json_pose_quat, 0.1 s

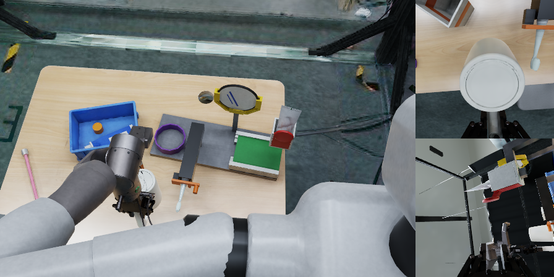R 274 -26 170, 49 79 38, -18 51 -84, 22. L 177 413 170, -1 0 -100, -4 -100 0, 17. Camera -147 225 1115, 49 4 -87, 8 -100 0
{"right": {"position": [0.274, -0.026, 0.170], "rotation": [0.828, -0.491, 0.267, -0.051], "gripper": 0.022}, "left": {"position": [0.177, 0.413, 0.170], "rotation": [0.002, 1.000, -0.022, -0.004], "gripper": 0.017}}

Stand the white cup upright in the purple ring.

{"left": {"position": [0.182, 0.414, 0.173], "rotation": [0.001, 1.000, -0.023, 0.002], "gripper": 0.000}}
